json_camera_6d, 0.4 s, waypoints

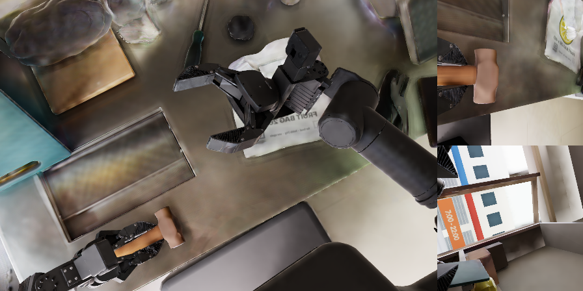R -58 -49 652, -83 25 -50, -47 -78 40, 108. L -131 181 883, 66 -22 72, 47 87 -16, 28. Camera 944, 0 -17 -99
{"right": {"position": [-0.058, -0.049, 0.652], "rotation": [0.291, -0.569, -0.769, -0.473, -0.784, 0.402], "gripper": 0.108}, "left": {"position": [-0.131, 0.181, 0.883], "rotation": [0.589, -0.444, -0.675, 0.471, 0.867, -0.159], "gripper": 0.028}}

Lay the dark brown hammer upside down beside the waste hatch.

{"right": {"position": [-0.058, -0.049, 0.652], "rotation": [0.291, -0.569, -0.769, -0.472, -0.785, 0.402], "gripper": 0.108}, "left": {"position": [-0.126, 0.180, 0.896], "rotation": [0.695, -0.469, -0.545, 0.468, 0.871, -0.152], "gripper": 0.000}}
